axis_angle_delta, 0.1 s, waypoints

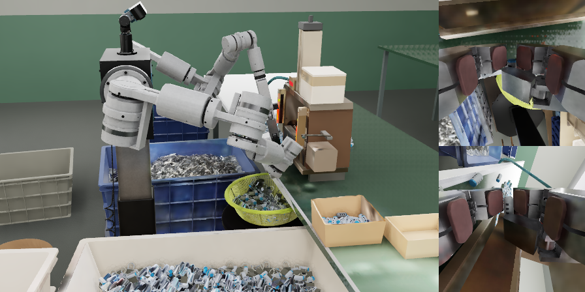R 553 90 81, 20 97 -15, -23 19 96, 18. L 585 73 86, 23 -18 -96, -20 -97 14, 17. Camera 84 -1769 769, 13 93 -34, 99 -14 0

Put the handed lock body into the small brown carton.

right rotation: 0.26 -0.30 0.92 0.7; gripper: 1.7
left position: 0.0 0.0 0.0; rotation: 0.93 0.13 -0.35 0.4; gripper: 3.7
